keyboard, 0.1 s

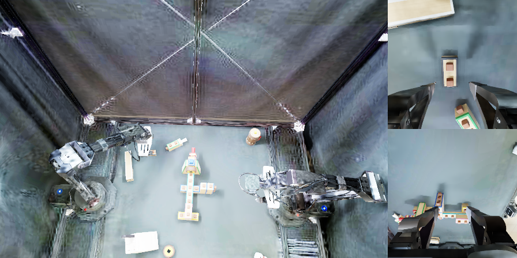R 271 977 211, -32 95 0, -2 0 -100, 47. L -204 1186 474, 1 100 3, 0 -3 100, 52. Camera 1246, 2 90 44, 100 -2 0

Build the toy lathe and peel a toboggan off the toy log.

L> f1 x1
